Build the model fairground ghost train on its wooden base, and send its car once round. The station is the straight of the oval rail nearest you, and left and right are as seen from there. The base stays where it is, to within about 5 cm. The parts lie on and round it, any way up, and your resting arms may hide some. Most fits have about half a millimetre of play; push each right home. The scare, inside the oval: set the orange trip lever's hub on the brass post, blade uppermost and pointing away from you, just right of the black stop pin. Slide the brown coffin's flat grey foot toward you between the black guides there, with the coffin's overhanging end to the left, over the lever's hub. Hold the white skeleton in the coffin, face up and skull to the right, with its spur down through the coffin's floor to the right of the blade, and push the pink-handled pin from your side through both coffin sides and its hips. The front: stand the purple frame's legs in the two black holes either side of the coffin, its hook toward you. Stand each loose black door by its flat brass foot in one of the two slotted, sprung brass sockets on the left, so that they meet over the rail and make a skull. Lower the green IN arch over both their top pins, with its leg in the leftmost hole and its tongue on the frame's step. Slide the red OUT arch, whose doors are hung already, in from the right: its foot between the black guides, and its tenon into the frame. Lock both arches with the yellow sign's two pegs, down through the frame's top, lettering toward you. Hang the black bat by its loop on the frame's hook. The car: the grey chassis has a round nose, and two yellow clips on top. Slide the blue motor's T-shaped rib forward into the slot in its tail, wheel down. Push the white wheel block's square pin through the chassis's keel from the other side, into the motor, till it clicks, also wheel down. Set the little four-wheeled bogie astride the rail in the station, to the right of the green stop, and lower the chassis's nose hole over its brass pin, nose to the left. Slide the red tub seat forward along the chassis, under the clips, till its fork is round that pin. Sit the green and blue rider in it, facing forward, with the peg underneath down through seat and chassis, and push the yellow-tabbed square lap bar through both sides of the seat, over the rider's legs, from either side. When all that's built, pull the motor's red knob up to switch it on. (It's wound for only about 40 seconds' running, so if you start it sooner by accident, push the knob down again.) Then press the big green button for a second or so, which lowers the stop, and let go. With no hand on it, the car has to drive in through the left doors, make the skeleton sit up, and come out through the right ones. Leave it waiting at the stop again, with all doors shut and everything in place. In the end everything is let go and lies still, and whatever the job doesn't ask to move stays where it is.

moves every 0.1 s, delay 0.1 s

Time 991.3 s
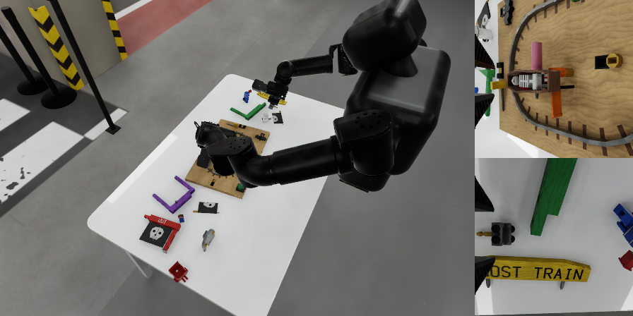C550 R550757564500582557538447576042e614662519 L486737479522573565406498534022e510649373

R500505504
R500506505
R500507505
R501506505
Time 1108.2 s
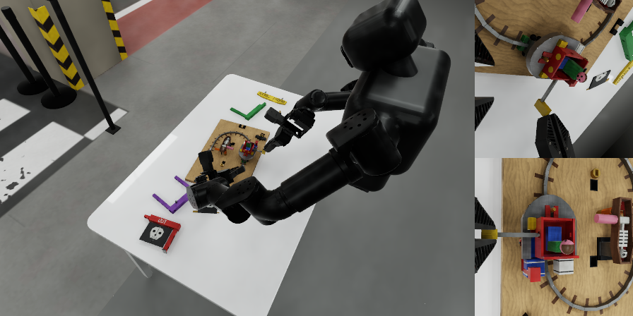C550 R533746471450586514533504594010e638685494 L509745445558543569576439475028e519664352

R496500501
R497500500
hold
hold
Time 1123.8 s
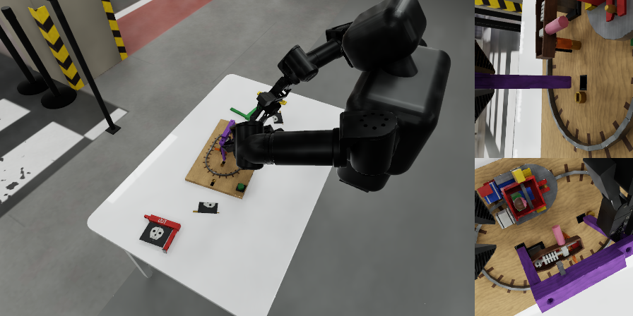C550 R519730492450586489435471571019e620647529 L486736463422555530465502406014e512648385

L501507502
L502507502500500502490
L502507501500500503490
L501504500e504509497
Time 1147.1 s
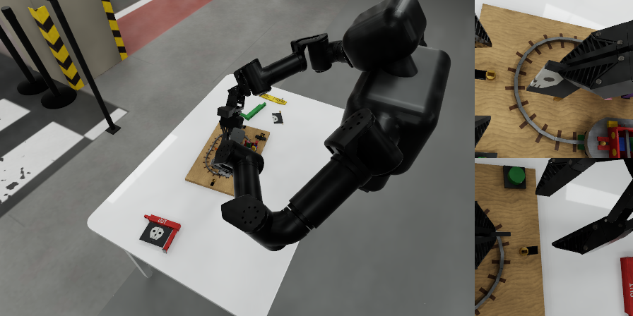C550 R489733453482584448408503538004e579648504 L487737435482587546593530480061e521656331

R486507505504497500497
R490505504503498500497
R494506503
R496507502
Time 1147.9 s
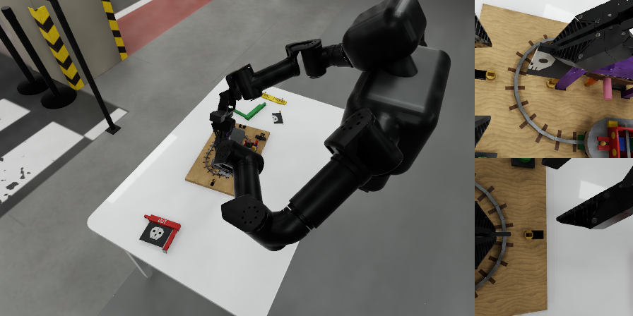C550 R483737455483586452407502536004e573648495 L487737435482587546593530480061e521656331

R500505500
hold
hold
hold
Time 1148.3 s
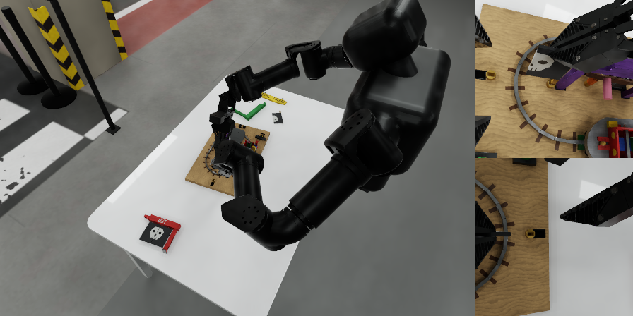C550 R483739455483586452407502536004e573649494 L487737435482587546593530480061e521656331

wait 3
R500502499501499501497
R499504499
R500505499
R500506500
R500506501
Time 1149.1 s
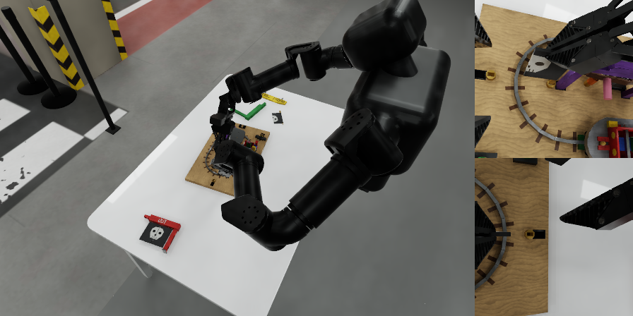C550 R483740455483586453406501534004e573650493 L487737435482587546593530480061e521656331

R500506500
R500504499
hold
hold
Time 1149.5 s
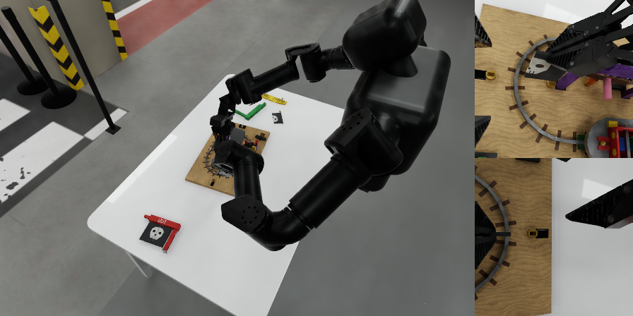C550 R483742455483587453406500535004e573650492 L487737435482587546593530480061e521656331

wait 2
R500502499
R500505499
R500507499501500500497
R500507499
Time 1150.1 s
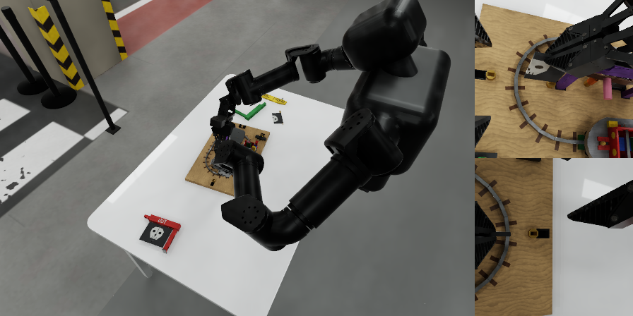C550 R483743455483587453406500535004e572651491 L487737435482587546593530480061e521656331

R500504499
hold
hold
hold
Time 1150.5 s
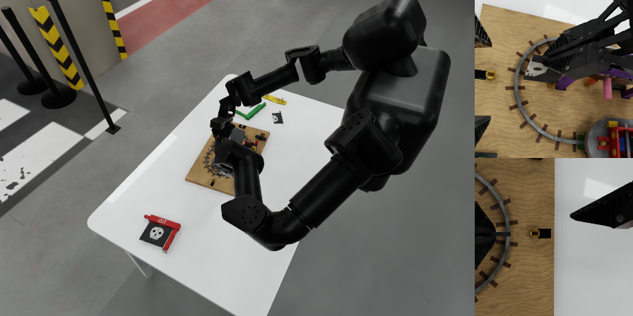C550 R483745455483587454406500535004e572651490 L487737435482587546593530480061e521656331

R500501500500500500514
R500501500500500500510
R501500500500501500507
hold
hold
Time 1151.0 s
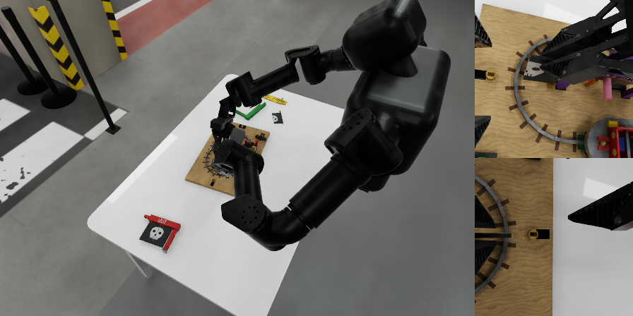C550 R483745454483587454406500535012e572651490 L487737435482587546593530480061e521656331

hold
hold
hold
hold
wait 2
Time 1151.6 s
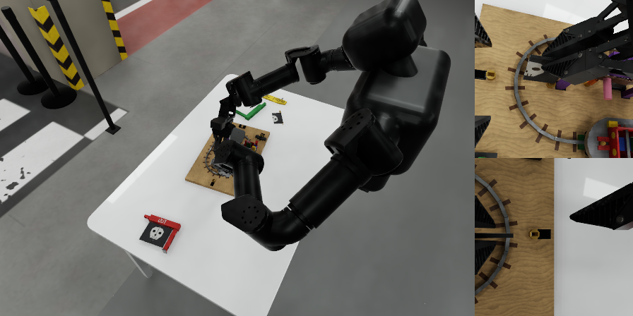C550 R483745455483587454406500535012e573651491 L487737435482587546593530480061e521656331

hold
R501495503
R502490506
R503481510
R504476511
R510466517497495505540
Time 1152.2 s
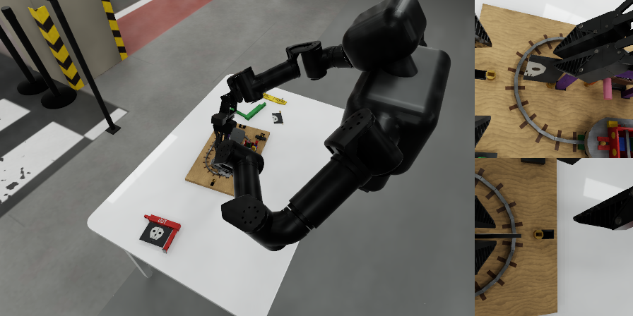C550 R484740458483587454407500536012e575649497 L487737435482587546593530480061e521656331

R515460522495492509540
R521464532496491511540
R524467532497490512528
R524479532500492509517
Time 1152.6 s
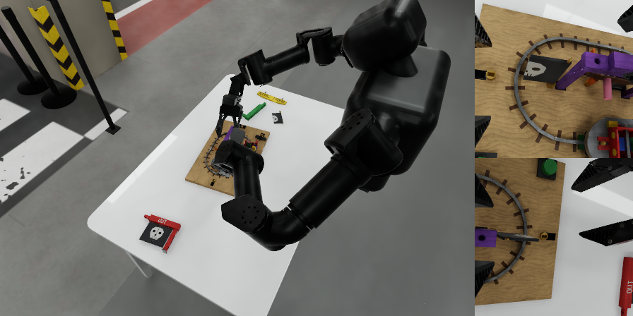C550 R491726469477582447404490526054e586645513 L487737435482587546593530480061e521656331

R521487530502494507509
R519491525502495506500e527500516
R520496529504496505500e526501514
R521500528504496504500
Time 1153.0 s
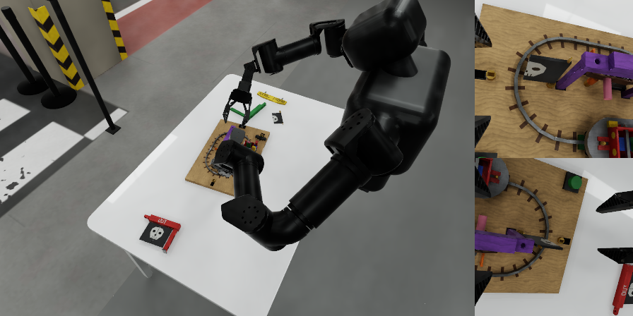C550 R500720483473581448404479517067e600642524 L487737435482587546593530480061e521656331

R521501527504496503500
R521504528505497502500
R522507528506497501500
R522508527506498500500
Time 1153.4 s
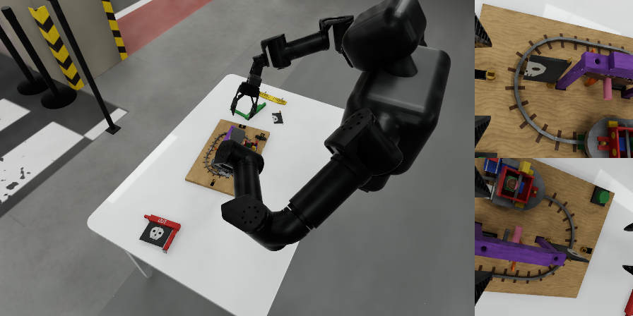C550 R508721495472583453404474511067e609641528 L487737435482587546593530480061e521656331

R522510527506498500500
R522511527507498500500
R521512527507498499500
R522512525506498498500e514503502
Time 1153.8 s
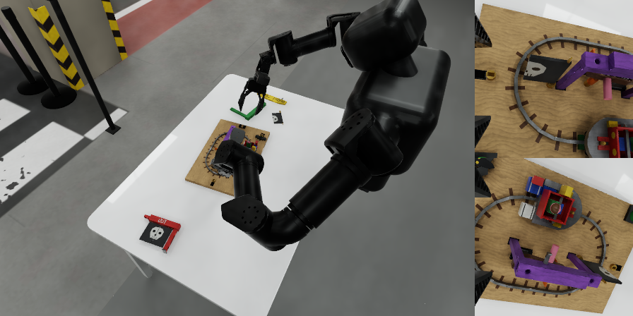C550 R516725507473588460404473507067e615640531 L487737435482587546593530480061e521656331

R523513526507498498500e514503502
R522514526506499498500
R522514524506498497500
R523516525507499497500
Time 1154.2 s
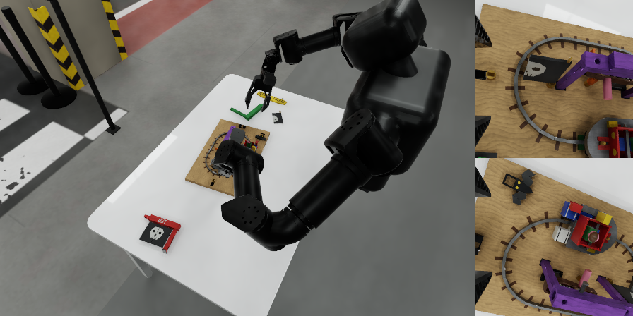C550 R524730518476592468403475502067e620640532 L487737435482587546593530480061e521656331

R524516525507499496500
R524516523507499496500
R524517523507499495500
R525517523507499495500
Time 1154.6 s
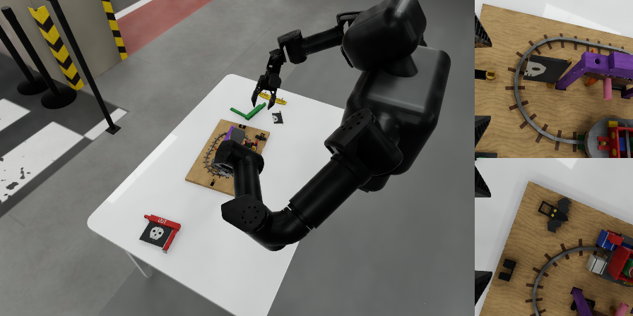C550 R533736528481596478402480499067e623639532 L487737435482587546593530480061e521656331

R525517523506499495500
R526517524506499495500
R526518523507499494500e507506499
R526518522507499494500e506507498
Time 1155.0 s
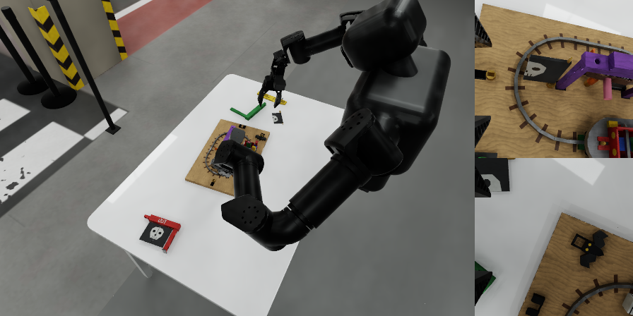C550 R542743538488599488401487495067e626639533 L487737435482587546593530480061e521656331

R525518521506500494500
R524516521506500494500
R516511512503500496500
R514510510503500497500
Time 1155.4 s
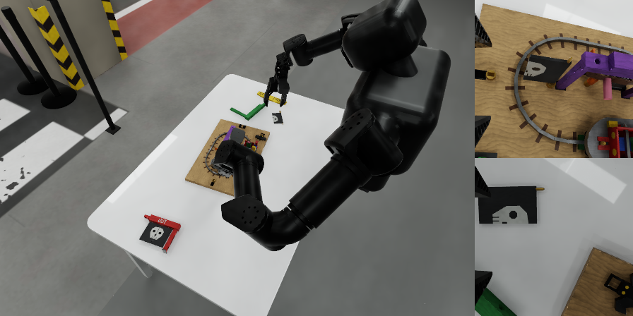C550 R550748545494600495400494495067e627641532 L487737435482587546593530480061e521656331

R514510511503500496500
R514511510503500496500
R511509508502499497500
R507507504
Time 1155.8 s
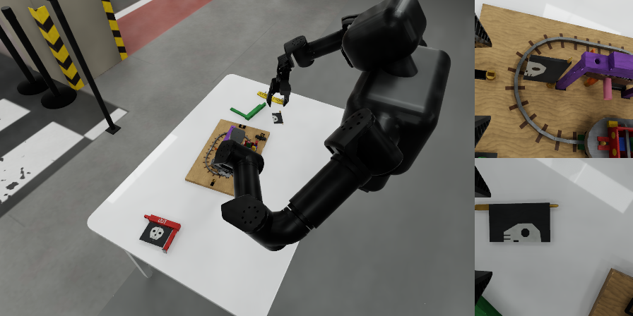C550 R555752550498600499400498494067e627641532 L487737435482587546593530480061e521656331

R505507503501500499500
R503508501
R503510500
R502509500
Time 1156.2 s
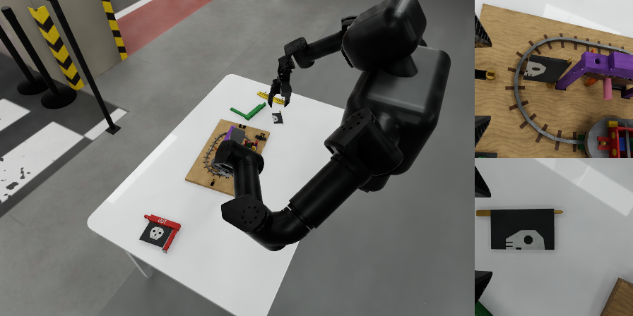C550 R556754551499600500400499495067e627642532 L487737435482587546593530480061e521656331

R503509500500499498500
R503508500
R502505500
R502503500
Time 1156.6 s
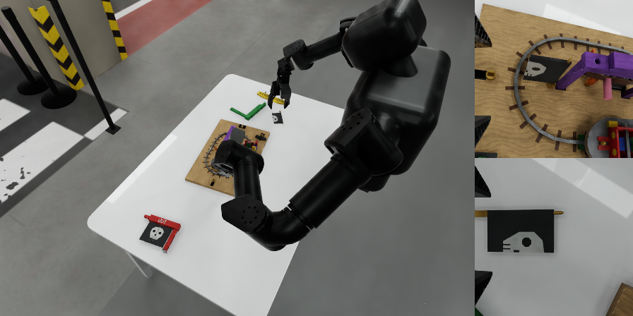C550 R556756551500600500400500494067e625644531 L487737435482587546593530480061e521656331

R501502499
R501501498
R501501498
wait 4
R500506500
R500512500
R502515500
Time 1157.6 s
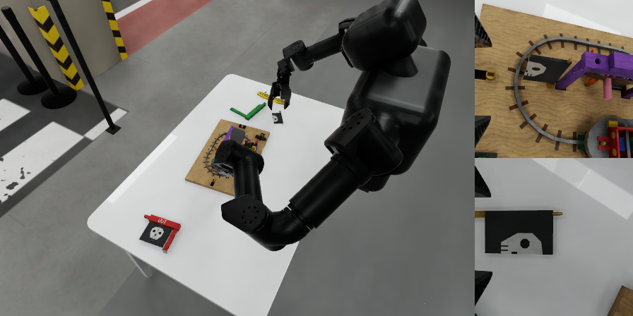C550 R556759551500600500400500493067e624645531 L487737435482587546593530480061e521656331

R502514500
R501509501
R501507501
R500507502
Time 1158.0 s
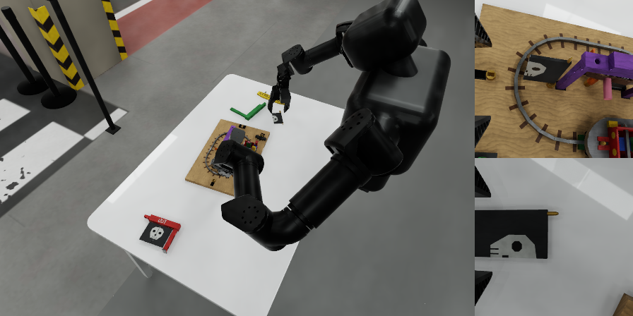C550 R557763551500600500400500494067e622647530 L487737435482587546593530480061e521656331

R500509500
R500508501
R501506501
R501506502
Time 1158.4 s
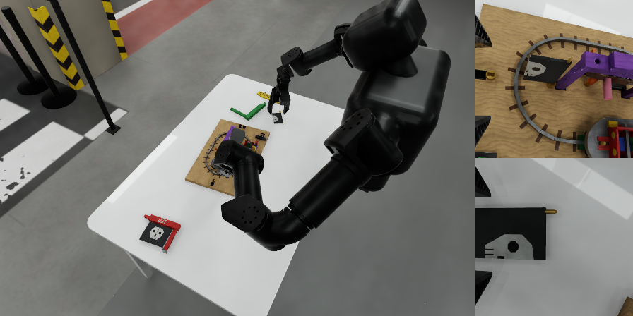C550 R557766551501600500400501494067e621648529 L487737435482587546593530480061e521656331

R500507501
R500506501
R500503501
hold
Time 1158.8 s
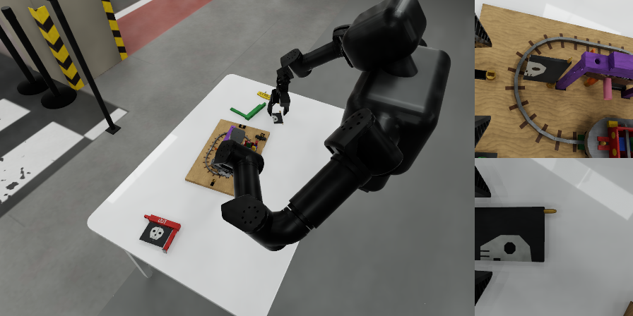C550 R557768551501600500400501494067e620649528 L487737435482587546593530480061e521656331

R500500501501500500460
R500500501501500500460
R500499500500500500460
R503500501500500500460
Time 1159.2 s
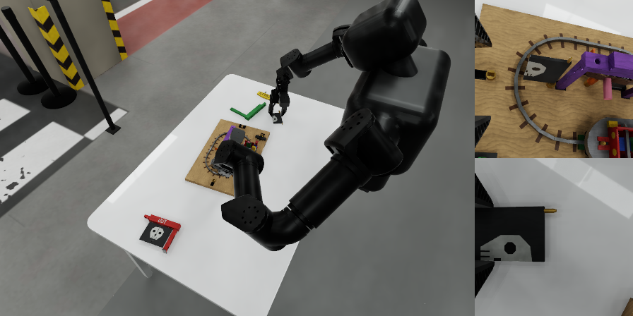C550 R556768551500600500400500493049e620649528 L487737435482587546593530480061e521656331

R503501501500500500460
R501501501500500500460
hold
hold
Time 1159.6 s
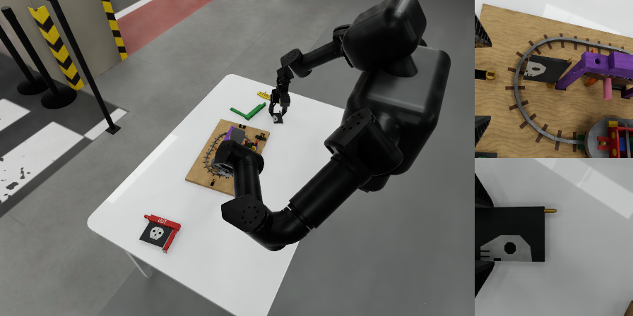C550 R557768551500600500400500493049e620649528 L487737435482587546593530480061e521656331

hold
hold
R500494500 L503493502501499497460
R500488500 L506487503501498495460
R496478495500501501490 L509477505502495491466
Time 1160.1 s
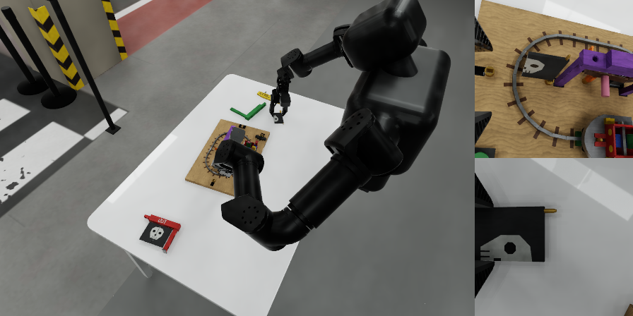C550 R558767551501600500400501493049e622648529 L489735436485587547595526481035e521655331

R491472490499501503490 L513472507504493487484
R485475479497502505490 L510473509504494487495
R483480472496505506490 L509480506503494488500
R483483468496505506490 L508484505503494489500
